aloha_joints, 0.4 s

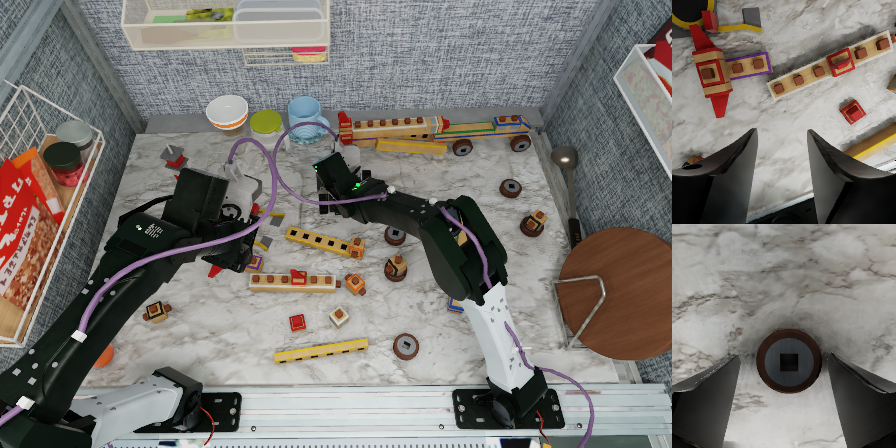R joints 38 132 98 -16 24 27, 477 -2 25, 72 4 -69, 4 -100 -1, 74. L joints -25 66 65 -54 0 0, 247 195 192, 52 -24 -82, -42 -91 0, 40. Camera -117 3 859, 54 1 -84, -1 -100 -2
[-0.442, 1.153, 1.131, -0.943, -0.004, 0.001, 0.47, 0.665, 2.303, 1.716, -0.282, 0.420, 0.468, 0.87]

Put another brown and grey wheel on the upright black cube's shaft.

[-0.442, 1.153, 1.131, -0.943, -0.004, 0.001, 0.47, 0.661, 2.299, 1.700, -0.275, 0.409, 0.461, 0.39]
